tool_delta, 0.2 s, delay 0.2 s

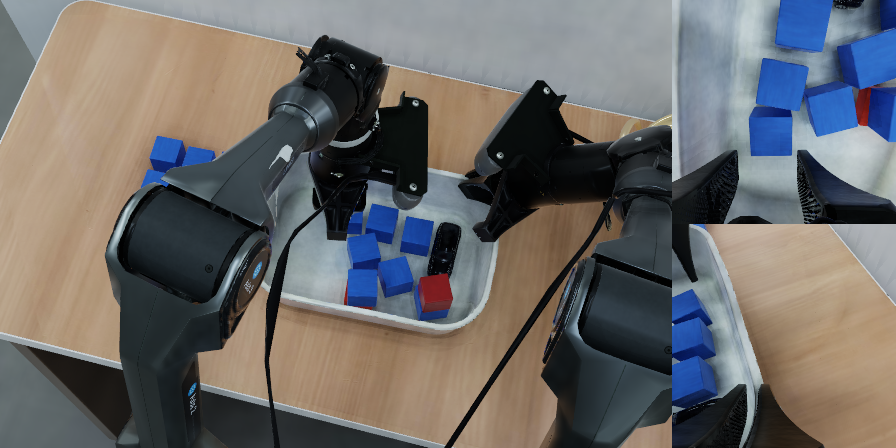R 151 890 472, -60 73 32, 57 11 82, 10. L 5 895 457, -2 100 -2, -5 -2 -100, 40. Camera 959, 0 90 43, 100 0 0

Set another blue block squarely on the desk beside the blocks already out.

R500500500500500500495 L501501513500500500501
